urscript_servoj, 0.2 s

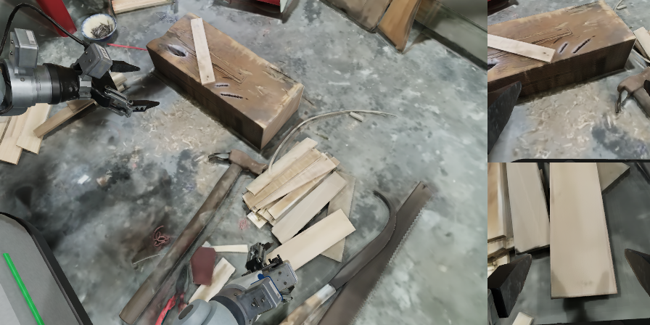R joints -76 72 16 84 38 -21 16, 431 -240 47, 65 2 -76, -16 -97 -17, 86. L joints 92 -71 -25 -116 -17 28 -4, 425 197 247, 81 -15 -56, -17 -99 2, 101. Camera 310 -242 793, 26 30 -92, 77 -64 0
servoj([-1.3207, 1.2616, 0.2844, 1.4724, 0.6597, -0.3730, 0.2758]) # right
rq_move(40) # right
servoj([1.6010, -1.2382, -0.4396, -2.0264, -0.2969, 0.4913, -0.0625]) # left
rq_move(0) # left

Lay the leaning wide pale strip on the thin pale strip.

servoj([-1.2663, 1.2548, 0.2450, 1.3804, 0.6659, -0.3231, 0.2630]) # right
rq_move(41) # right
